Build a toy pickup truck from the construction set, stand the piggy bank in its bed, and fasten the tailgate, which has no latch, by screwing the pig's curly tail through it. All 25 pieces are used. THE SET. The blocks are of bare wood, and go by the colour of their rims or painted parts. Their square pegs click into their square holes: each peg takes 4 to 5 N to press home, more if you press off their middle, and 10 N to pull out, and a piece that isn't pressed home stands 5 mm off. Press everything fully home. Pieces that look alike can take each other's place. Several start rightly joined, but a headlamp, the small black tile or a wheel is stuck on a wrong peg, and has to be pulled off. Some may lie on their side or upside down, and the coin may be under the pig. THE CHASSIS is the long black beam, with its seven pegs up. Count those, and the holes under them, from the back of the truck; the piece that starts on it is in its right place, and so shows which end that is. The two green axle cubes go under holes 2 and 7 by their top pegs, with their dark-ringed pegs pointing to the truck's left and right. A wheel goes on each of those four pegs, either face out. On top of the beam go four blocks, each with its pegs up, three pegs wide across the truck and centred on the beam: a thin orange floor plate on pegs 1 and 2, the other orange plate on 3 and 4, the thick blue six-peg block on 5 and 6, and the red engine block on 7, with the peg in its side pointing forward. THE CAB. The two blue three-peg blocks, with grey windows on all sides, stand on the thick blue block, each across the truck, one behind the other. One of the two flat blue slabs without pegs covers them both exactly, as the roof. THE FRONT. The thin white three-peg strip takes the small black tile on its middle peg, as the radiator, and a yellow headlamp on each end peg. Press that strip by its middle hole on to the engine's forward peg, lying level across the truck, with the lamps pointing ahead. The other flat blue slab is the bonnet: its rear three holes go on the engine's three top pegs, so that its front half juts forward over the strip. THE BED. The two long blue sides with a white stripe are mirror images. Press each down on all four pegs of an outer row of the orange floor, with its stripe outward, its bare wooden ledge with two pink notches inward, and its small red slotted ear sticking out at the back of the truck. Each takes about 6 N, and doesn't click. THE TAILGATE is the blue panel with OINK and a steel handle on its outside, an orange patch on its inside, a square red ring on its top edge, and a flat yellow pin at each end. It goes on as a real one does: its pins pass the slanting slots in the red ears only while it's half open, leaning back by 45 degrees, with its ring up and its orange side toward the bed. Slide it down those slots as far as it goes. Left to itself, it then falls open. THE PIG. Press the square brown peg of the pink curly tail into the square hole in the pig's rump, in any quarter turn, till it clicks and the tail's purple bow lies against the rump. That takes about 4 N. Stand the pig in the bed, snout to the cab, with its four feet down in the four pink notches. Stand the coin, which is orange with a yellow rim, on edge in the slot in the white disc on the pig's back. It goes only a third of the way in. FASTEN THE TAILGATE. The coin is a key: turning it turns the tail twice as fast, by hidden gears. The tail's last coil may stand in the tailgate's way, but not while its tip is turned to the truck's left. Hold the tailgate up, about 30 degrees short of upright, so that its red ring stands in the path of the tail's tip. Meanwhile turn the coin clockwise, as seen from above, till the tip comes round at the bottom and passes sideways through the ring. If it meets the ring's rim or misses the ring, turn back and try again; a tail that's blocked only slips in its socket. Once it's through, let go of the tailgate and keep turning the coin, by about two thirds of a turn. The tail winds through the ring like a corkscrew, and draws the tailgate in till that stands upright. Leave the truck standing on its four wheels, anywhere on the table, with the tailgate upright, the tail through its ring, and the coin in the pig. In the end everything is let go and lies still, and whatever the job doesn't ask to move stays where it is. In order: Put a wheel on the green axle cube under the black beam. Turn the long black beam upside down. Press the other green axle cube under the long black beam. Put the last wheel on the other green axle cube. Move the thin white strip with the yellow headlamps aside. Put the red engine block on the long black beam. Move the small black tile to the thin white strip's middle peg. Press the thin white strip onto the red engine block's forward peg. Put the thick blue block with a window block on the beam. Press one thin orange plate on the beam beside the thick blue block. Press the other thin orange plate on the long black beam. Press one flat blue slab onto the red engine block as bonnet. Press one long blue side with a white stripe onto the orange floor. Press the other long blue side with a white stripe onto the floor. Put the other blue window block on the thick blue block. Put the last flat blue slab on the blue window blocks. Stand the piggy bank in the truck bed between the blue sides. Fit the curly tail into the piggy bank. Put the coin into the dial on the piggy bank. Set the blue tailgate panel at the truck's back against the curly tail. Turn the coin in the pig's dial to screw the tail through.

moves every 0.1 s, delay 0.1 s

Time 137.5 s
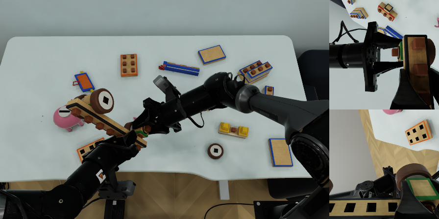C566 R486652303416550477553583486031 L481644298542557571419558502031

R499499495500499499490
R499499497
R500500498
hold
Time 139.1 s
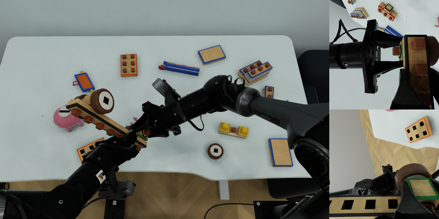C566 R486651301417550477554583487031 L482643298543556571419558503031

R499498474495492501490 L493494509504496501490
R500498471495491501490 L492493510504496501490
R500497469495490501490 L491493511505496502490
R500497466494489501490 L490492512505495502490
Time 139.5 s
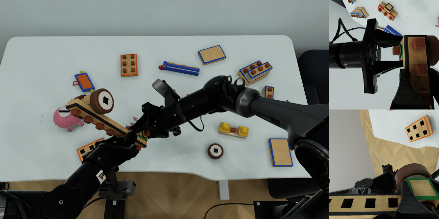C566 R486651300417550477554583487031 L482643298543556571419558503031

R500497463493488501490 L489492512505494502490
R500497460493487502490 L489491513506494502490
R500497460493487502490 L489491513506494502490
R500497458492486502490 L488491514506494502490
R500496455492485502490 L486490516507493503490
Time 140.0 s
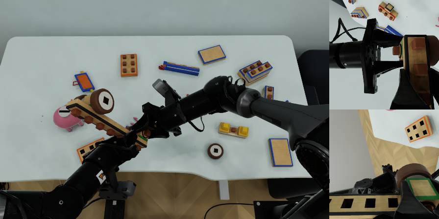C566 R486651300417551477554583487031 L482643298543556571419558503031

R500496452491484502490 L485489517507492503490
R500495449491483502490 L485489517508492503490
R501495447490482502490 L484488518508492503490
R500500500500500500490 L500500500500500500490
hold
R500500496 L499499502
R500500495 L498499502
R500500498500499500490 L499499501
R500500501500500500490 L500499500500500500490
R500500504501501500490 L501500500
R501500507501502500490 L501500499500501500490
R501500508 L502500498
R501500507 L502500498
R500500506 L501500498
R500500506 L502500498
R500500506 L502500499
R500500506 L502500499
R500500506 L501500498
R500500506 L502500498
R500500505 L502500498
R500500505 L502500498
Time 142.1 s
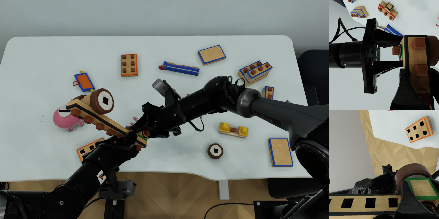C566 R486651300417551478554583487031 L482643298542556571419558503031

R501501504 L502500498
R501501504 L502501498
R501501504 L502501498
R501501504 L502501498
R501501504 L502501498
R501501504 L502501498
R501501504 L502501498
R501501504 L502500498
R501501503 L502500498
R501500503 L502500498
R501501503 L502500498
R501501503 L502501498
R501501503 L502500498
R501501503 L502500498
R501500503 L501500498
R501500503 L501500498
R500499499500500500514 L502500498
R500499496499499500512 L502500498
R500499495499499500510 L502500498
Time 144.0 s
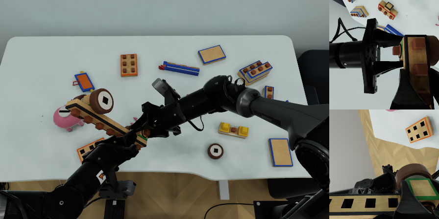C566 R486651303416551480554583487042 L482643297543556571419558503031

R498499490498497501500
R497499487498496501500 L498499501
R497499487498496501500 L498499501
R497499486499496501500 L498499501
R497499486499496501500 L498499502
R498499486499496500500 L498499502
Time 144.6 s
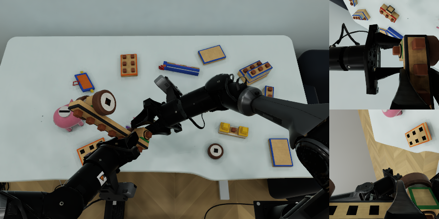C566 R486651303416551481553583486042 L483643297544556570419558504031

R498499486499496500500 L498499502
R498499486499496500500 L498499502
R498499486499496500500 L498499502
R498499486498496500500 L498499502
R498499486498495500500 L498499502
R498499487499496500500 L498499502
R498499487499496501500 L498499501
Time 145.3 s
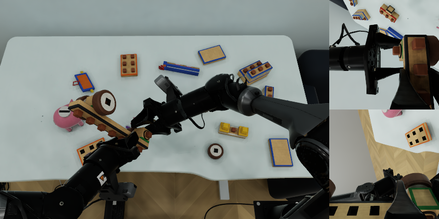C566 R487651303416551481554583486042 L483643297544556570419558504031

R498499487499496501500
R498499488499496501500
R498499487499496501500 L498499502
R498499487499496501500 L498499502
R498499487499496501500 L499499501
R498499488499496500500 L499499501
R498499488499496500500
R499499488499496501500 L499499502
R499499489499496501500 L499499501
R499499489499496500500
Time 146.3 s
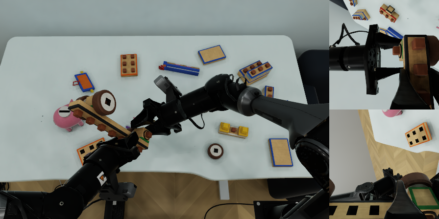C566 R486651303416551480554583487042 L483643297544556570419558504031

R499499490499497500500
R499499490499497500500 L498499502
R511492495 L486496510503493502490
R523485499 L473493518505487505490
R522486498499498500500 L475493517505488505490
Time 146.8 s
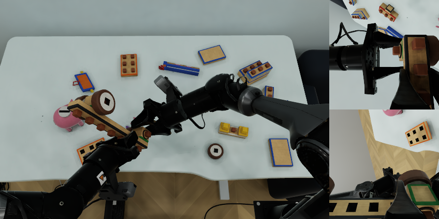C566 R489649304416551480553584487042 L480643299540556573418557502031

R523495496499497497500 L469498516502486506490
R525505492498495493500 L463503515500483507490
R521507491498495494500 L469504512499486506490
R521517488498493490500 L469508509496486506490
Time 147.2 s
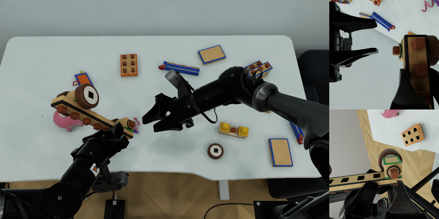C566 R496648305419554479557581488042 L470643303524557578414551489031

R521528485499492486500 L468513507494486505490
R519527485499492487500 L472512506494488504490
R522532487499492485500 L474512505493486501490
R525537488499492483500 L474513505492485499490
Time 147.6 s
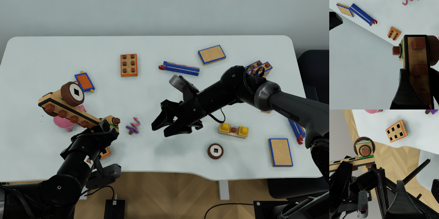C566 R501655302427564474567574494042 L461647305510563577415546474031

R522532490499493485500 L480511504493487498490
R525533491500493484531 L484509505493487496490
R528534492501492482531 L488507506493487493490
R524530493501493485518 L493505506495489493490
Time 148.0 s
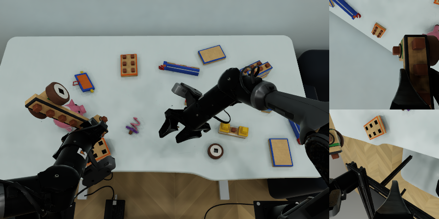C566 R509665301441575470579562500071 L453650306499569573423545456031

R527530493501493484500 L495503508496489491490
R530531494501492483500 L494502511496487490490
R527527494501493485500 L496501510497489491490
R530528495501492484500 L496500512498488490490
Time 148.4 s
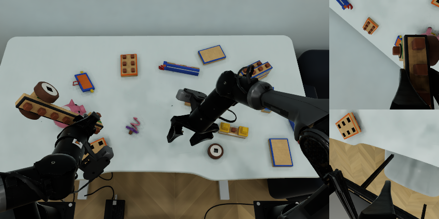C566 R517673301456584468587548507072 L450651309494572569433549444031

R533529497502491483500 L494500514499486489490
R528524497502493485500 L496499512500488490490
R530524499503492485500 L494499514500487490490
R533525500504491483500 L491499516500485489490
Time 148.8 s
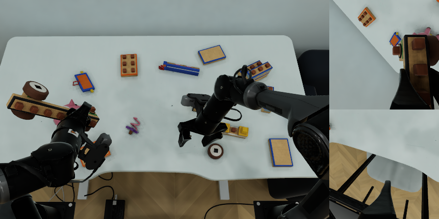C566 R525680301471590469593535515072 L446651312490573568446554435031

R528521499503492486500 L494500514500488490490
R530522500503491485500 L491502513501487491490
R529521501503491486500 L489503513501487491490
R529521501503491486500 L488503513501487491490
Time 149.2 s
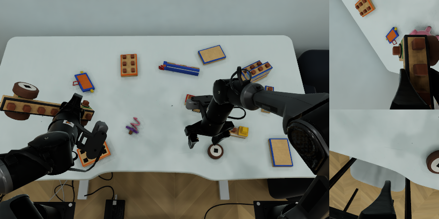C566 R535686303487595471595520524072 L441652316485574566462557427031

R525520500503492488500 L495501510501493494490
R519518499502494491500 L501499507501497496490
R515516498501494493500 L505499505
R512514497501495494500 L506499504
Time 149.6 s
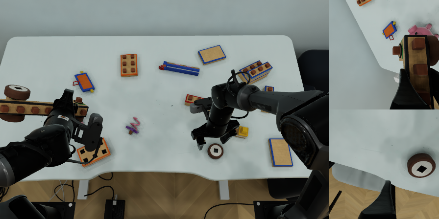C566 R541691304497596473595511530072 L439653317483574565469559425031

R511512496501496494500 L506499504
R510510496501496495500 L505498504
R509510496500496495500 L505498504
R508510496500496496500 L506498504
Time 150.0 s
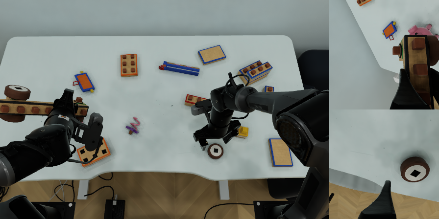C566 R544695305502597475594506534072 L439653317482574565470559425031

R509510496500497496500 L506499504
R507507496500497496500 L506499504
R505505495500498497500 L506499503
R503503495 L506499503
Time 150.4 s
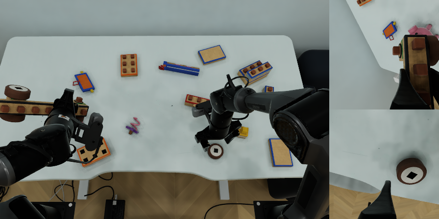C566 R545696305505597476593504535072 L439653317482574565470559425031

R502503495 L505498504
R502502495 L505498504
R502502495 L505499504
R502502495 L505499503
R502502495 L506499503
R502502495 L505499503
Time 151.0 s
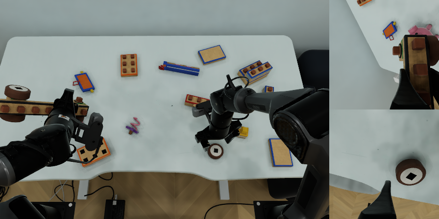C566 R545696305505597476593504536072 L439653317483574565470559425031

R502502496 L505498504
R501502497 L505499504
R501501498 L505499503
L506498503
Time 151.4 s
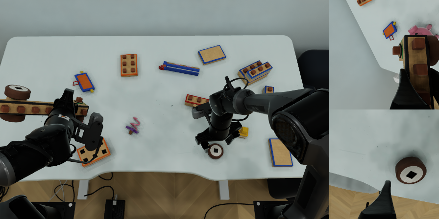C566 R546697304507597476593503537072 L439653317483574565470559425031

L505499504
L505499504
L505498503
L505499503
L505499503
L505499503
L505499503
L505499503
L505499503
L505498503
L504498503
L502499502
hold
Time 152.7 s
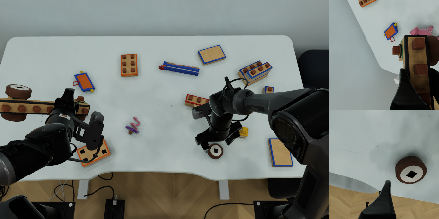C566 R546697304507597476593503537072 L440652318484574565470560425031

hold
R501507499
R502514497
R501513497
R501514498
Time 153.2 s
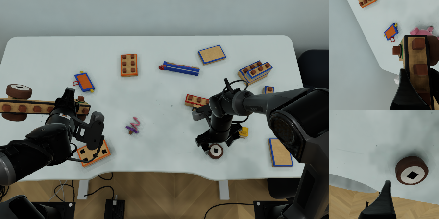C566 R546700303507597476593502537072 L440652318484574565470560425031

R501513499
R501514498
R501510498
R501508499
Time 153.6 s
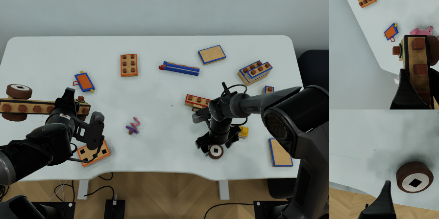C566 R547704303507597476593502536072 L440652318484574565471560425031

R501508499
R501509498
R501510498
R501510498
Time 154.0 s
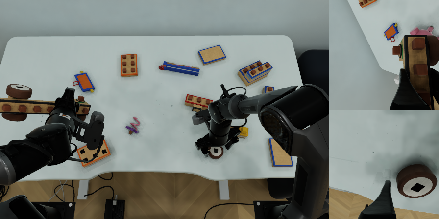C566 R547706302507597476593502536072 L440652318484574565471560425031

R500507499
R500504499
hold
hold
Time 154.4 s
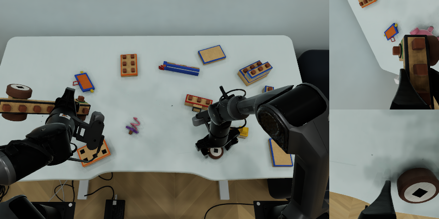C566 R547708302507597477593502536072 L440652318484574565470560425031

hold
R500501500499500500460
R500500500499500500460
R499500500500501500460
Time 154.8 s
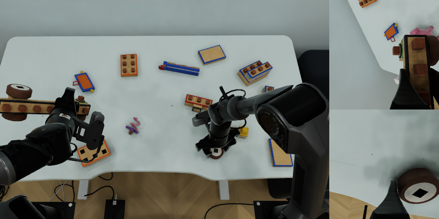C566 R547708302508597476593502537052 L440652318484574565470560425031

R499499500500501500460
R499499500500501500460
R499499501500501500460
hold
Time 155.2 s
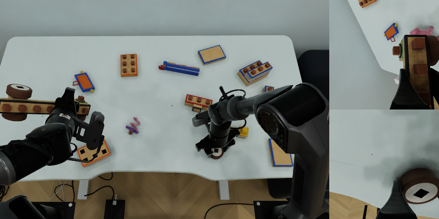C566 R547708302508597476593502537051 L440652318484574565470560425031

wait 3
R498485501 L511491501503507502490
R497470503500502501490 L522482501505514503490
R492459506502507502490 L528477500507518504490
R488455508503512503490 L527475498507518504490
R487461508503514503490 L521479497507515504490
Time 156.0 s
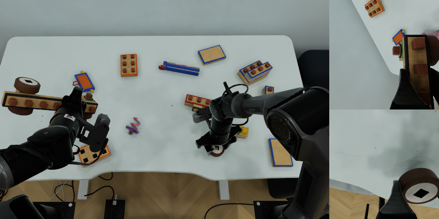C566 R546700303506597477594503534051 L447648319492571570460562433031

R485461508502517505490 L521478496507515505490
R483460509502519506490 L524476494509517505490
R481457508503521508490 L527473492510518505490
R480456509503522508490 L528472490511519505490
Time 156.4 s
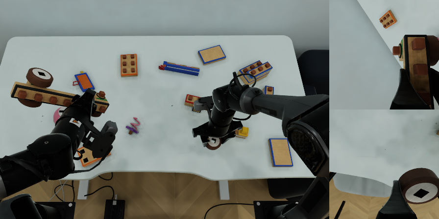C566 R540688305497598480598507517051 L455642318504565576446565447031

R481457507502522509490 L527471489511519504490
R481457507501522510490 L527471488511519504490
R481457505500522511490 L526471486512519504490
R481457505500522511490 L526471484512519504490
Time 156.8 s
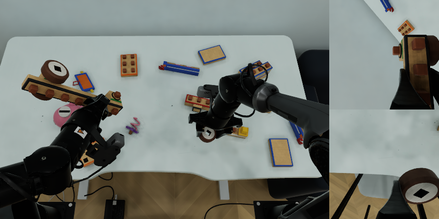C566 R533673308481597485598517491051 L467633314522556580433568471031

R481457503499521512490 L525471482513518503490
R481456502499521512490 L525472481513518502490
R482455501499521513490 L525472479513518501490
R482454500498520514490 L524472478513518501490
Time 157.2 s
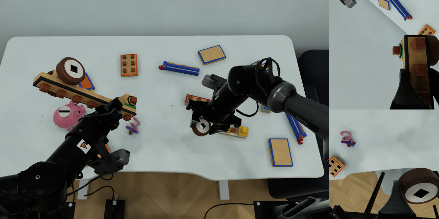C566 R526660309467594491591529470051 L477625308539546580428569495031

R482454499497519515490 L525470476513517500490
R482454498497519515490 L526469474514517500490
R483453497496518515490 L516476483510511499490
R483452496496518516490 L506485492506505499490
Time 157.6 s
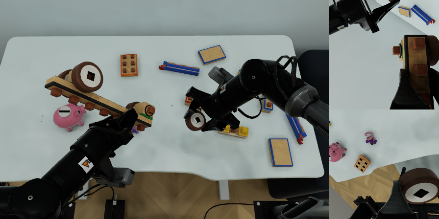C566 R521648308453588495579539453051 L486618301554537576429569516031

R489466497497512511490 L498492499503500500490
R489466496497511512490 L497495500
R488462495496512513490 L496495501
R491468496497510511490 L497496501
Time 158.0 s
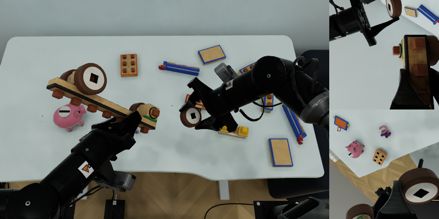C566 R517636306440580500564547439051 L487616299556535575430568520031

R490465495496510512490 L497496501
R488461493495511514490 L497496501
R491468495496508512490 L497496501
R490466493495509513490 L497496501
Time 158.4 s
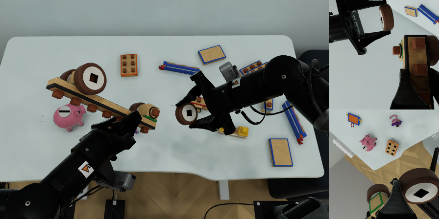C566 R514627305432574503552550431051 L487616299556535575430569520031

R489464491495509514490 L497496501
R491470492496507512490 L497497501
R490472492495507512490 L497497501
R490475492495506511490 L498497501
